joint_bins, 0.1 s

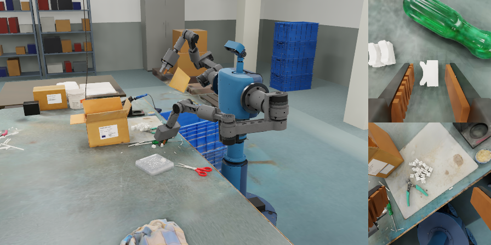R joints 63 7 -114 -73 -114 -103, 299 -497 348, 55 1 -83, -55 -74 -38, 68. L joints 5 103 -52 -89 57 7, 443 -67 21, 17 -49 -86, -94 -33 0, 25. Camera 942 1678 811, -32 -88 -34, -94 34 0

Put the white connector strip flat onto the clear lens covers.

128 128 128 128 128 128 255 128 128 129 128 128 128 96
